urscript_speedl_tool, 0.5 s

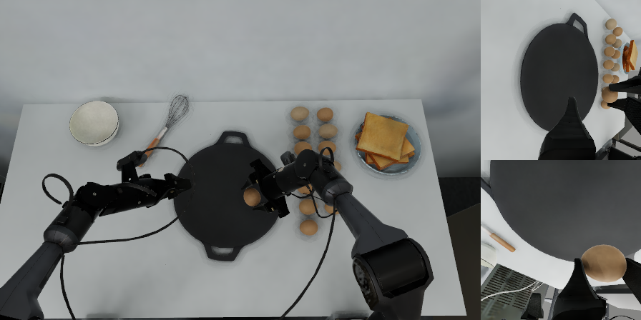R 18 886 250, -56 82 -5, 48 27 -83, 47. L -159 829 257, 61 71 35, 74 -67 5, 59. Camera 985, -1 93 36, 100 1 0

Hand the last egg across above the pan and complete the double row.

speedl(in_tool([0.088, 0.166, -0.101, -0.34, 0.59, -1.12]), a=5) # right
rq_move(147) # right
speedl(in_tool([0.019, -0.081, -0.060, 0.53, 0.05, 0.34]), a=5) # left
rq_move(105) # left
